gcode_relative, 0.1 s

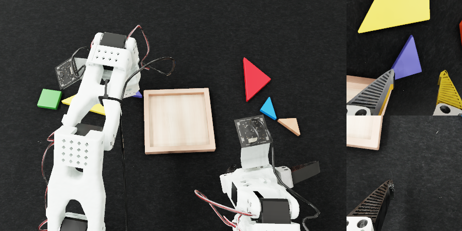R 127 -130 34, 52 -1 -85, 16 -98 11, 110. L 296 67 34, 16 -2 -99, 95 27 15, 41. Camera -17 5 540, 43 -4 -90, -2 -100 3

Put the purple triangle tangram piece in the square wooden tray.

T2 G91 G1 X1.4 Y0.5 Z2.3 A0.0 B-0.2 C0.0 S42.2
